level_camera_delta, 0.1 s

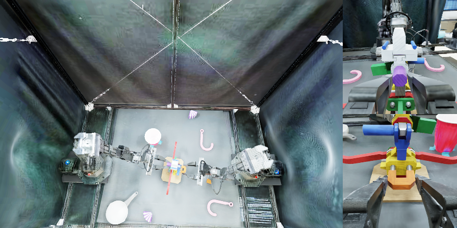R 93 1158 200, -96 23 15, 15 0 99, 39. L -2 1097 217, 98 3 -18, -18 1 -98, 19. Camera 1240, 1 90 44, 100 -1 0

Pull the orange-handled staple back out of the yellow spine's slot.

R506501498500499499461 L500500500500500500489
